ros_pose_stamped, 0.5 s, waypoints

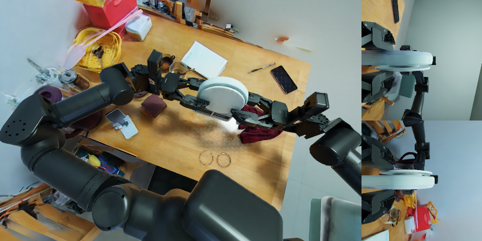R 382 2 226, -5 100 0, 98 5 -21, 42. L 377 98 230, 6 -100 0, -98 -5 21, 41. Camera 172 120 700, 20 8 -98, 34 -94 -1
right_pose: {position: {x: 0.3823, y: 0.0025, z: 0.2265}, orientation: {x: -0.538, y: -0.461, z: -0.430, w: 0.559}}
right_gripper: {position: 0.0425}
left_pose: {position: {x: 0.3773, y: 0.0978, z: 0.2297}, orientation: {x: 0.562, y: -0.428, z: 0.459, w: 0.538}}
left_gripper: {position: 0.0409}

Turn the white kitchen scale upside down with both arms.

right_pose: {position: {x: 0.3808, y: 0.0023, z: 0.2250}, orientation: {x: -0.304, y: -0.638, z: -0.621, w: 0.339}}
right_gripper: {position: 0.0204}
left_pose: {position: {x: 0.3720, y: 0.0983, z: 0.2271}, orientation: {x: 0.339, y: -0.620, z: 0.639, w: 0.303}}
left_gripper: {position: 0.0197}
